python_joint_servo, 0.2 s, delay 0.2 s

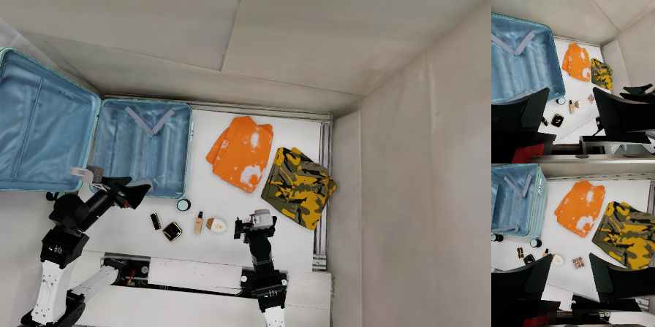R joints 16 59 73 -47 -1 11, 277 -215 290, 79 25 -55, 19 -97 -17, 82. L joints -14 79 96 -43 14 -25, 360 162 370, 80 -44 -42, -22 -85 47, 95. Camera 321 -192 1170, 16 1 -99, 9 -100 1
right.servo_j([0.283, 1.025, 1.268, -0.825, -0.025, 0.198])
right.gripper.move(0.082)
left.servo_j([-0.249, 1.373, 1.682, -0.749, 0.237, -0.435])
left.gripper.move(0.095)

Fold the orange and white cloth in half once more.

right.servo_j([0.282, 1.200, 1.210, -0.659, -0.177, -0.163])
right.gripper.move(0.063)
